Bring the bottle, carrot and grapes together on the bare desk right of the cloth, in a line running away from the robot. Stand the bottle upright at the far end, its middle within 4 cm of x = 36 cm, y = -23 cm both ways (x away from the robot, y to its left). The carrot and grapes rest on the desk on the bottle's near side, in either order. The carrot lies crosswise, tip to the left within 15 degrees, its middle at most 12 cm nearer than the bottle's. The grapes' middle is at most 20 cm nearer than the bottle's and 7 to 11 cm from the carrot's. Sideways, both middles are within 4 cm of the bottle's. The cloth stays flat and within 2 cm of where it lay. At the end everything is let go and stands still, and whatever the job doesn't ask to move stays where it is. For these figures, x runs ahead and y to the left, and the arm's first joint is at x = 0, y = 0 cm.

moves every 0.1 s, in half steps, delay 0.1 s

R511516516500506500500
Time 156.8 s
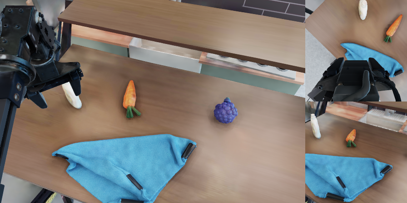C552 R458589323498600509412502453053

R522536528494512501500
R530548540494518501500
R533554544492520501500
R532550540492518501500
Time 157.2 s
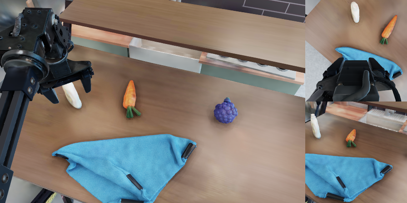C552 R463595330498600510408502460053

R532552540492520501500
R533554542494520501500
R532556540492518501500
R532554540492520501500
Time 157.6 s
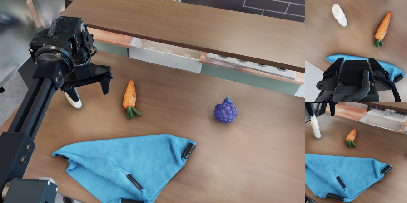C552 R469605338499600506404501471053

R533554542494520501500
R532554540494520501500
R534554540494520499500
R538556541494520499500
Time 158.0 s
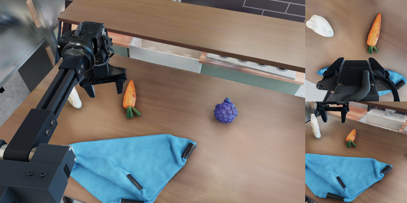C552 R475613347499600505401500484053

R536554541494518499500
R521536522494512501500
R517532517494510501500
R519532519496512499500
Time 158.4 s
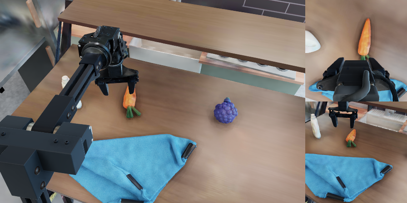C552 R480621354500600504400501493053

R521534518496512499500
R518532513496510501500
R512524510496508501500
R509522508496506499500
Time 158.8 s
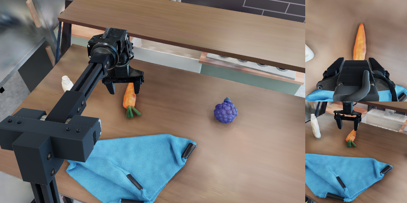C552 R483625356501600503400501498053

R507520505496506499500
R508520503496506501500
R509520506498506500500
R507522505498506500500
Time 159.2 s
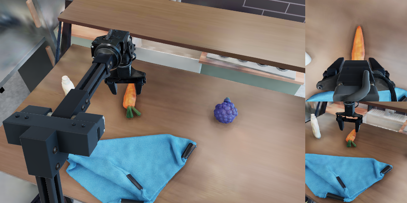C552 R483627358501600502400501501053

R506520503496506501500
R504512499
R504508499
R505508497
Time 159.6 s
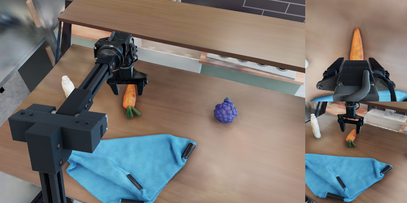C552 R484629359501600502400501502053

R503506496
R501508496
R501508496
R503506496
R500502498
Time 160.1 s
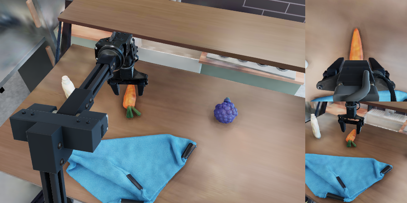C552 R484629359501600501400501503053

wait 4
R496514497500498500500
R492524497
R490524496500496500500
R492524497
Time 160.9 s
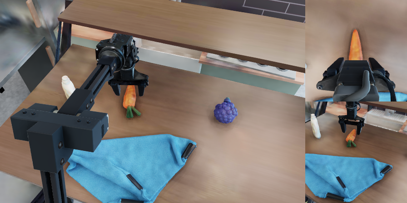C552 R485631359501600502400501504053

R496520497
R496518497
R496516499498498500500
R496518499
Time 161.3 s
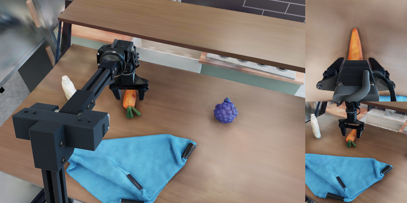C552 R485634359501600502400501504053

R496518499
R496514499
R496508499
R496504499
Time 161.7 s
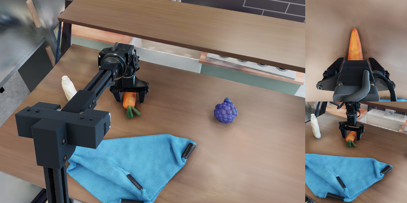C552 R485636359501600501400501504053

R496504499
R496504499
R496504499
R496502499
hold
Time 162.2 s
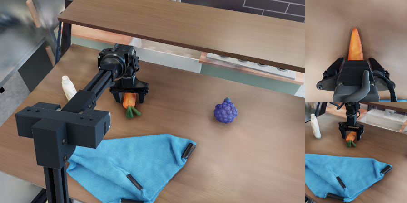C552 R484637359501600501400501504053

hold
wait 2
R500500500500498500492
R500500500500498500492
R500500500500500500484
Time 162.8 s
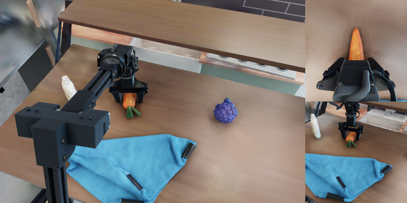C552 R484637359501600501400501503046

R500500500500500500484
R500500500500500500484
R500500500500500500484
R500500500500500500484
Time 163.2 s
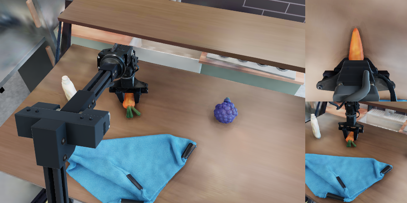C552 R484637359501600501400501503029

R500500500500500500484
R500500500500500500484
R500500500500500500492
R502498500500500500492
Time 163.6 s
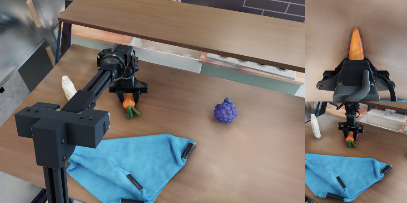C552 R484637359501600501400501503028

R502500500500500500492
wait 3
R505478495500496500490
R510456491500490500490
R530456477500484500490
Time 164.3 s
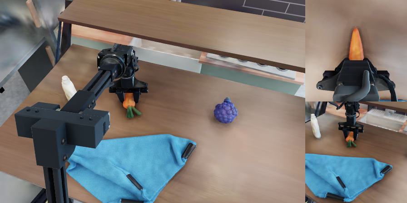C552 R484636358501600501400501498029

R545458461502478500490
R554466458502482500490
R555476452500482502490
R553480452500480502490
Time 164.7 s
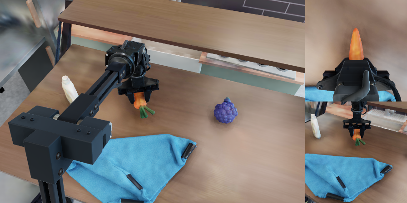C552 R494629351502600503402503480029

R551482452500482502490
R555484451500482502490
R555488449500480502490
R553488450500482502490
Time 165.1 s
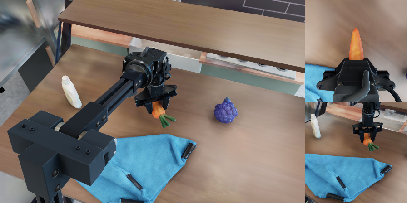C552 R505627342503600502407504463028

R553490450500482502490
R555492449502480502490
R553492450500480502490
R555494451500482502490
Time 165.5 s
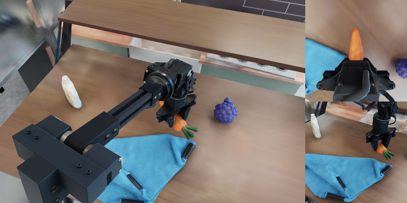C552 R516627333504600502415504447028

R553496450500480502490
R551496450502482502490
R553498450502482502490
R553500448500480502490
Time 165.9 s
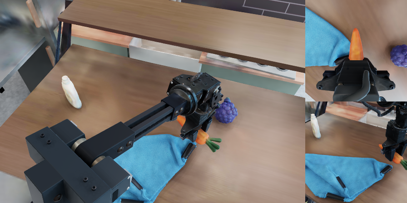C552 R528626322504600503428505431028

R551502450500482502490
R551506450500482502490
R553510450499480504490
R553512452499482504490
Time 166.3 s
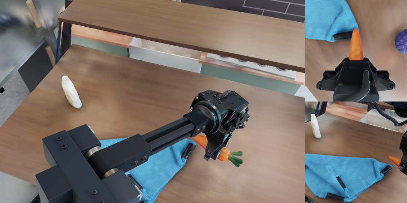C552 R538629312503600502440503420028

R548514455499484504490
R541516462500486502490
R532514469500490502490
R519508481500494502490
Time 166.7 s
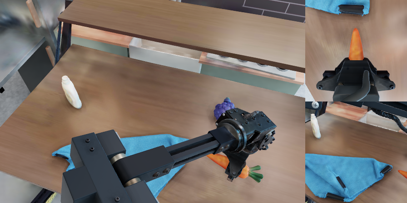C552 R544631306501600501449502414028

R516510489500496500490
R514514492502496500490
R510516491500496502490
R512512492500496500490
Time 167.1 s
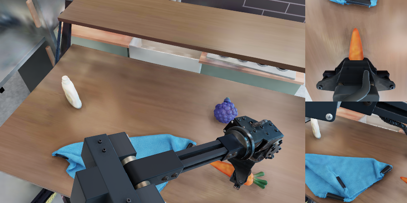C552 R546635304499600500453500412028

R509506495
R507508497
R505512497
R504514499
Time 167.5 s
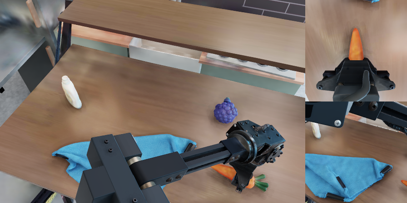C552 R547636304500600501454501411028

R502510498
R502502498
hold
R504498499
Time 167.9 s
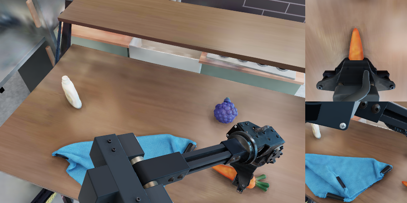C552 R547637304500600501454501411028

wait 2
R502500498502502500526
R502500498502500500526
R500500500500500500518
hold
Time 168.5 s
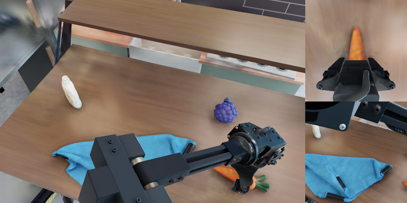C552 R548637303500600501454501411052

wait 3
R489480506500502500500
R480458511502502500500
R460458522502504502500
R442464533502506502500
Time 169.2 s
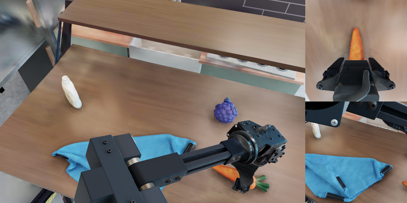C552 R545631305502600502451503413052

R433472537499504504500
R429476537501504504500
R429476535501504504500
R429476535501504504500
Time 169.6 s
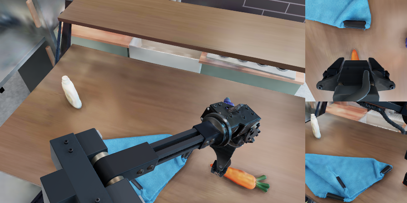C552 R534628311501600503447503415052

R429478537501504504500
R427478536502506502500
R427480536501504504500
R427480536501504504500
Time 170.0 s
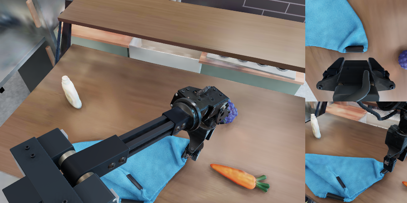C552 R521624319500600504443503418052

R427482534501504504500
R428480532501504504500
R428482532501504504500
R427482534501504504500
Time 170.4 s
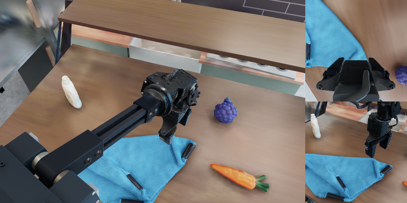C552 R508621327499600507439504421052

R428484532501504504500
R428482532501504504500
R427480534501504504500
R427482534501504504500
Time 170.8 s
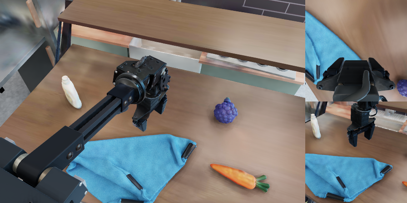C552 R494620333496600506435502424052

R429482535
R429480535502502502500
R430482533501504504500
R430486533501504504500
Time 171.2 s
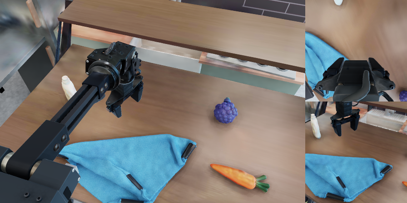C552 R481616340495599510432504427052

R429488535499504504500
R430488533499504504500
R430488533500504502500
R430490533
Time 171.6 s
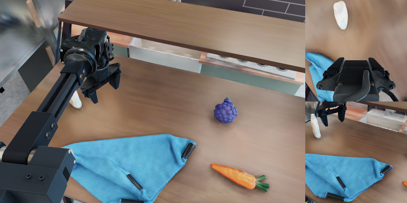C552 R468613348493599512427504431052

R432492531498502502500
R456494519
R461498516498500500500
R461496516498502500500
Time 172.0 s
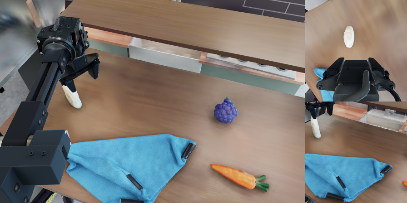C552 R458611353492599513426502433052

R461496516498502502500
R465498512
R476500508498500500500
R483500507
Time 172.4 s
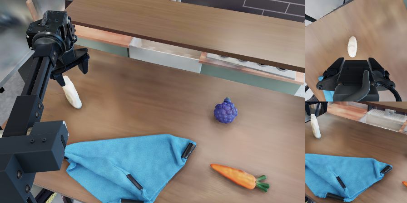C552 R452611356490599513425501434052

R483502505498502500500
R483502503
R485502504
R485500506
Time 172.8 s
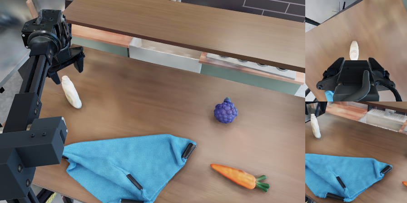C552 R449611358490599514424501435052

R485502504498502498500
R492502501
hold
hold
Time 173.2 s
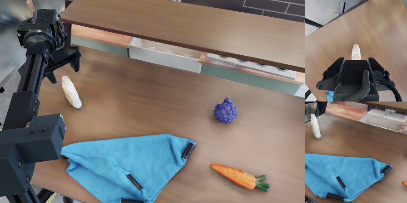C552 R447612358490599513423501436052

hold
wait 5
R496516499
R496530501500500502500
R496532501
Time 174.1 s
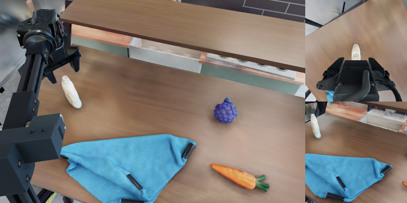C552 R447613359491599513423502436052

R496532501
R496526501
R496522501500498502500
R496520501
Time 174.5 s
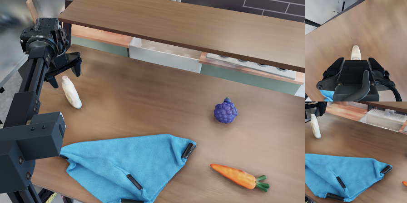C552 R446617359491599513423501436052

R498514502
R496516499
R496518501
R496518501
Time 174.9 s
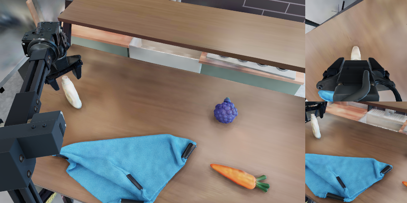C552 R446620359491599513423501436052

R498512500
R500506500
hold
hold
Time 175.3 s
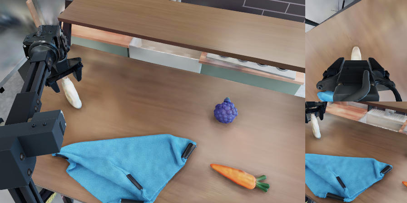C552 R446621360491599513423501436052

hold
hold
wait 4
R500500500500500500492
R500500500500500500492
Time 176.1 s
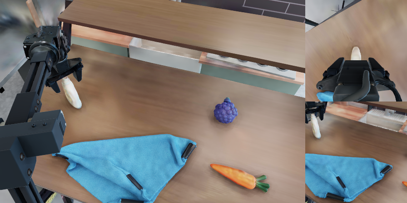C552 R446621360491599513423501436050

R500500500500500500484
R500500500500500500484
R500500500500500500484
R500500500500500500484
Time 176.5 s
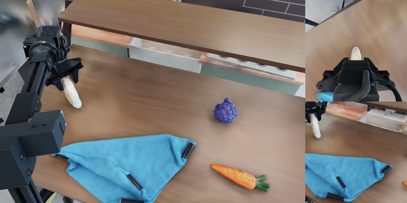C552 R446621360491599513423502436028

R500500500500500500484
R500500500500500500486
R500500500500500500487
R500500500500500500487
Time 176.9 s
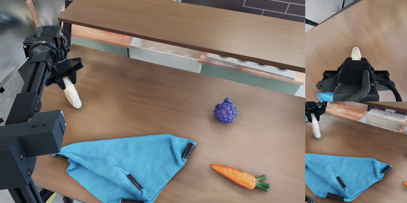C552 R446621360491599513423502436021

R500500500500500500492
R500500500500500500492
R500500500500500500492
hold
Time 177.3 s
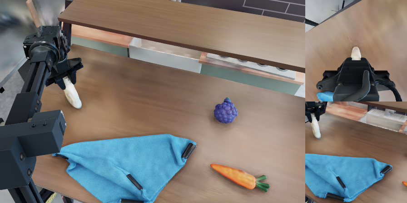C552 R446621360491599513423502436021

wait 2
R507478495500502500490
R516456489500504500490
R538458478500510500490
R554464467502514500490
R567470463500518500490
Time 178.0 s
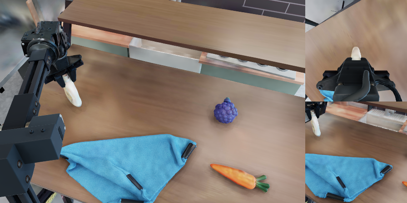C552 R451616356492599514421502439021

R569476463500516500490
R569480465500514500490
R569482465500516500490
R542486477502510500490
